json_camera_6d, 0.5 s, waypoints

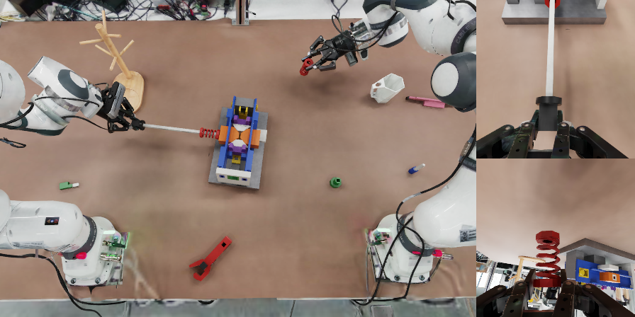R 263 -362 1080, -84 38 39, 34 92 -19, 34. L -380 -125 1046, 51 36 78, -13 93 -34, 24. Camera 1039, 0 -34 -94
{"right": {"position": [0.263, -0.362, 1.080], "rotation": [0.428, 0.027, 0.903, 0.335, 0.923, -0.187], "gripper": 0.034}, "left": {"position": [-0.380, -0.125, 1.046], "rotation": [0.847, -0.069, -0.527, -0.133, 0.932, -0.336], "gripper": 0.024}}

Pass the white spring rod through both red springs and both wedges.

{"right": {"position": [0.231, -0.277, 0.984], "rotation": [0.029, -0.594, 0.804, 0.660, 0.615, 0.431], "gripper": 0.000}, "left": {"position": [-0.380, -0.125, 1.046], "rotation": [0.847, -0.071, -0.526, -0.132, 0.932, -0.339], "gripper": 0.000}}
